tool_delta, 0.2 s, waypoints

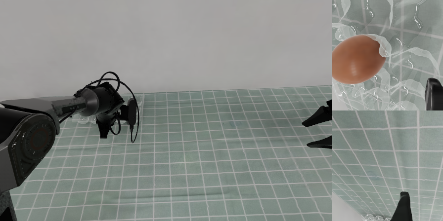R 376 475 330, -55 81 22, -14 17 -98, 61. L -228 542 450, -33 86 39, -2 40 -91, 5. Camera 581, -3 74 67, 100 4 0

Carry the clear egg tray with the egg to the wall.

R500500499500500500501 L498508509497500500519
